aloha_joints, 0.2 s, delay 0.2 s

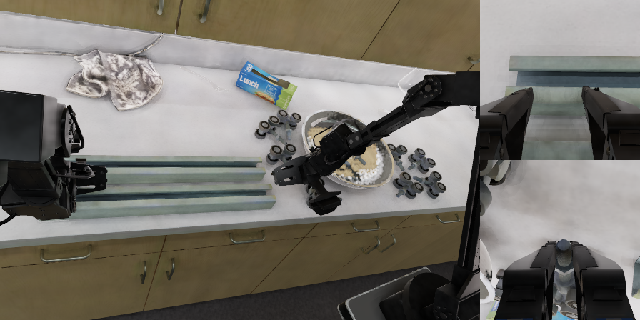R joints 1 40 32 63 -18 113, 425 -354 45, 41 -27 -87, 4 96 -28, 11. L joints -14 44 26 -8 -36 4, 509 184 78, 81 -12 -58, -15 -99 -1, 39. Camera 29 193 710, 51 -46 -73, -37 -88 30
[-0.239, 0.768, 0.460, -0.133, -0.633, 0.071, 0.60, 0.009, 0.702, 0.561, 1.094, -0.307, 1.972, 0.16]

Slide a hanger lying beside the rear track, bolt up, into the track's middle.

[-0.249, 0.835, 0.344, -0.151, -0.586, 0.087, 0.61, -0.028, 0.486, 0.696, 0.930, -0.381, 1.550, 0.00]
